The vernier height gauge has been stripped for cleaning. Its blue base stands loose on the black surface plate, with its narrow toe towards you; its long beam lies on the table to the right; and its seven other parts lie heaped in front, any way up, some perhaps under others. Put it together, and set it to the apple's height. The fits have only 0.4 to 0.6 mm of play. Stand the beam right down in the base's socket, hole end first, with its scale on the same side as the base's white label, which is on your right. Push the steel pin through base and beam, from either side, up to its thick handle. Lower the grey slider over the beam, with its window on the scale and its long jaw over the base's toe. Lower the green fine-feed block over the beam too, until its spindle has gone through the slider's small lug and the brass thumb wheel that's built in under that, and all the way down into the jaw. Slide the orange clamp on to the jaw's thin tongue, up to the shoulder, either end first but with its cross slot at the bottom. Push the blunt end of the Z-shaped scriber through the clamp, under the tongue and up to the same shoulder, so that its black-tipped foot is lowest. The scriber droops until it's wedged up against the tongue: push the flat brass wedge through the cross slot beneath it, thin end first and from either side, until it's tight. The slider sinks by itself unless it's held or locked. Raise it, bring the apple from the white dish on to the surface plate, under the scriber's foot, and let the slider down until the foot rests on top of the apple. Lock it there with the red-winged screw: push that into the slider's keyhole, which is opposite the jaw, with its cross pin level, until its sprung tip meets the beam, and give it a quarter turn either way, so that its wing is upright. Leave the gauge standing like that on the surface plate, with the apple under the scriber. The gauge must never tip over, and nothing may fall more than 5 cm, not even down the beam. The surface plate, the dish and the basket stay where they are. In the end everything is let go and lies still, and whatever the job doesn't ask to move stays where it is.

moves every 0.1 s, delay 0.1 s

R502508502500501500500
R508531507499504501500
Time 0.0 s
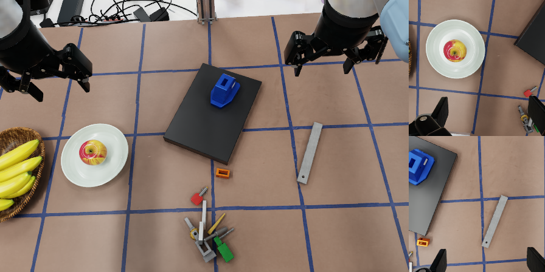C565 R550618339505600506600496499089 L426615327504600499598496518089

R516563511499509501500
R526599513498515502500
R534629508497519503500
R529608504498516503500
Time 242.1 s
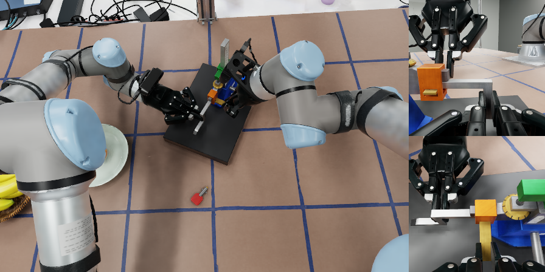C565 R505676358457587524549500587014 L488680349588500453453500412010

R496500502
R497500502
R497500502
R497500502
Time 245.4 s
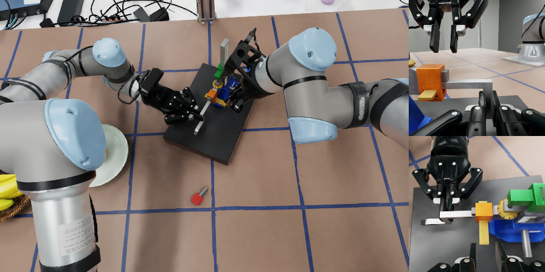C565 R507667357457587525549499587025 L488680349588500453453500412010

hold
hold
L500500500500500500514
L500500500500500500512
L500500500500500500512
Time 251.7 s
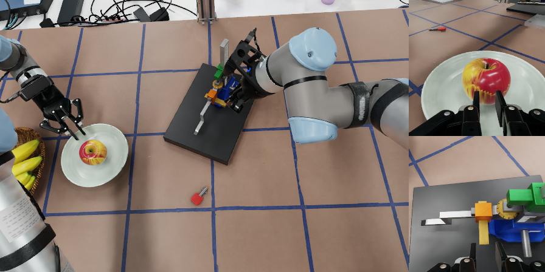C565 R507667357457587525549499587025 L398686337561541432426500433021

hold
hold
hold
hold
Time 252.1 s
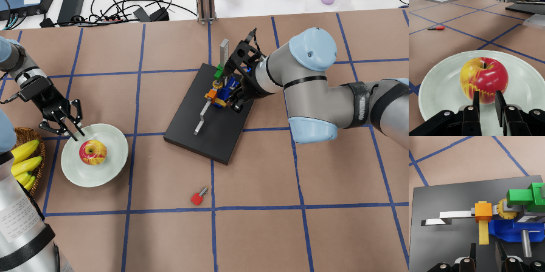C565 R507667357457587525549499587025 L398686336561541432426500433021

hold
L501500501500500499540
L501500501500500499540
L501500501500500499540
L500500501500500500540
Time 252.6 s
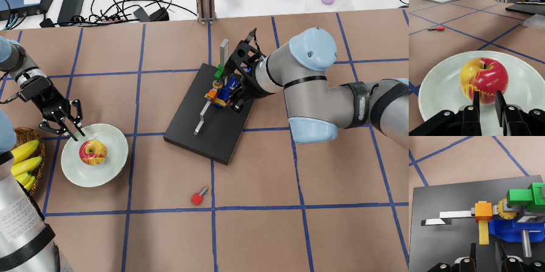C565 R507667357457587525549499587025 L398686336561541432426500433026

L500501500500500500540
L500501500500500500540
L500501500500500500528
L500500500500500500528
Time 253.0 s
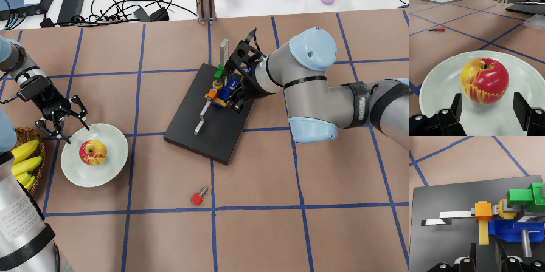C565 R507667357457587525549499587025 L398686336561540432426500433064

L500500500500500500522
L500500500500500500510
hold
hold
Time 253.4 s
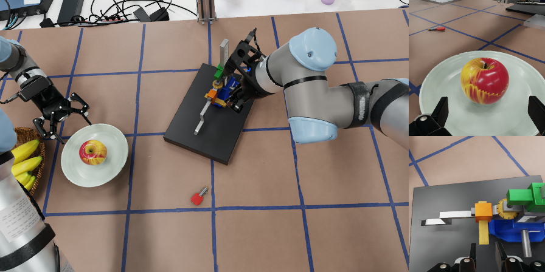C565 R507667357457587525549499587025 L398686336561540432426500433089

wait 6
L501500498
L503501497
L504502496
L505502495
L506501494
L506501494
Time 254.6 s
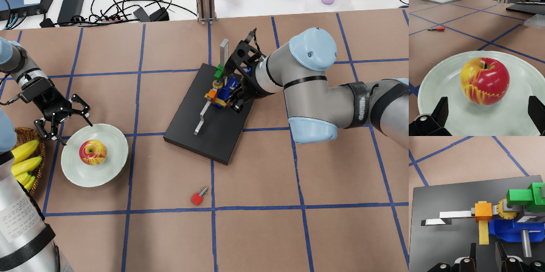C565 R507667357457587525549499587025 L399687336561540432426500433089

L506502494
L506502494
L506502494
L506502494
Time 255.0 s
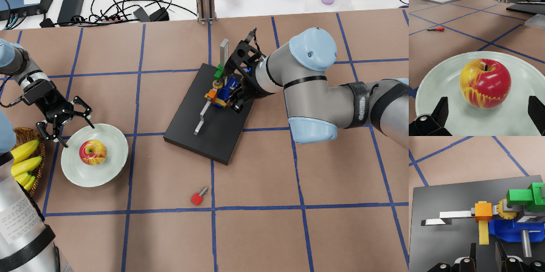C565 R507667357457587525549499587025 L400687334561540432426500433089

L508503491
L511505489
L513506486
L514507485
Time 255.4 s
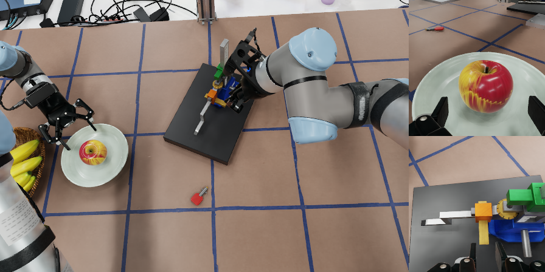C565 R507667357457587525549499587025 L402688332561540432426500433089

L512506487
L512507486
L513507486
L514508484
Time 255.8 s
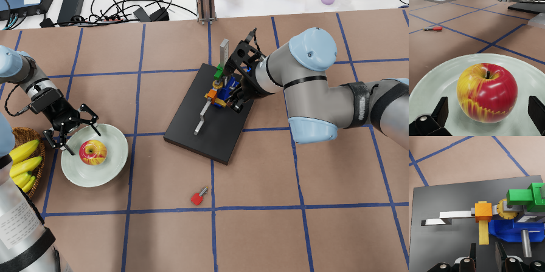C565 R507667357457587525549499587025 L405690329561540432426500433089

L515508484
L512507486
L510505489
L507503492
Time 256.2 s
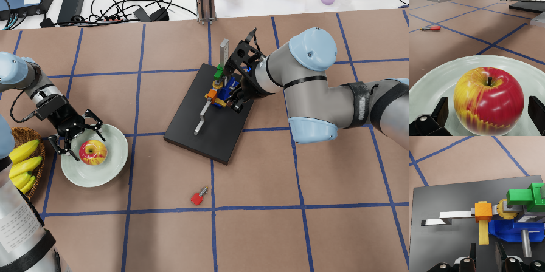C565 R507667357457587525549499587025 L408693325561540432426500433089

L505502494
L504501496
L504501496
L504501497
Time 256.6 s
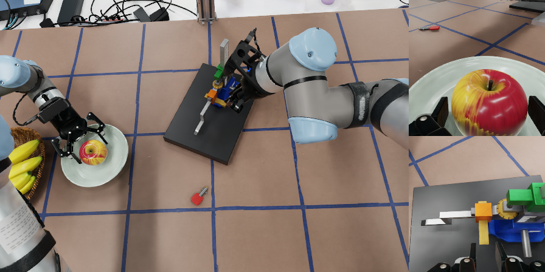C565 R507667357457587525549499587025 L410693324561540432426500433089

L503500497
L502500498
L501499499500500500460
L501499499500500500460
